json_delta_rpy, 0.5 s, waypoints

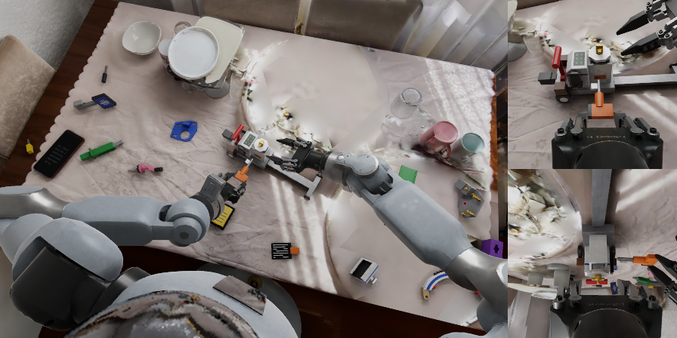R 470 114 129, 6 86 -50, -100 7 0, 57. L 358 173 80, 67 -4 -74, -10 -99 -4, 42. Camera 100 -12 1011, 31 16 -94, 46 -89 0

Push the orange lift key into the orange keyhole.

{"right": {"rotation": {"roll": 0.0, "pitch": 0.0, "yaw": -0.1}}, "left": {"position": {"x": 5.2, "y": -8.2, "z": -17.5}, "rotation": {"roll": -2.1, "pitch": -1.7, "yaw": 0.4}, "grip": 0.00}}
